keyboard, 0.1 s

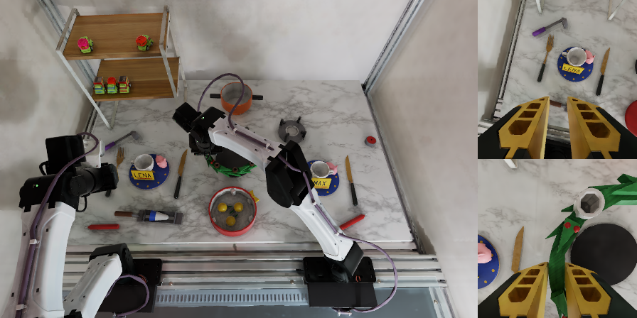R -100 771 484, -8 94 32, 99 5 10, 19. L -352 651 324, -10 84 54, 98 0 19, 21. Camera 850, 1 86 50, 100 -1 0

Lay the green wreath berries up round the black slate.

R> x6
